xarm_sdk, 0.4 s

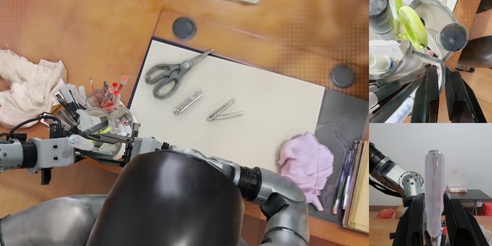R 93 176 234, -14 94 31, 99 16 -3, 16. L 68 231 81, 26 -56 -79, -92 -38 -4, 7. Camera 103 15 705, 16 5 -99, 33 -94 0
right.set_servo_cartesian([92.5, 175.7, 233.9, -6.4, -71.7, -75.0])
right.set_gripper_position(171)
left.set_servo_cartesian([67.7, 230.9, 81.4, -177.2, -37.9, -69.3])
left.set_gripper_position(75)

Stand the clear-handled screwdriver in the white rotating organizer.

right.set_servo_cartesian([98.3, 180.1, 213.9, -4.9, -72.2, -78.6])
right.set_gripper_position(97)
left.set_servo_cartesian([67.8, 231.0, 81.4, -177.2, -37.8, -69.2])
left.set_gripper_position(59)
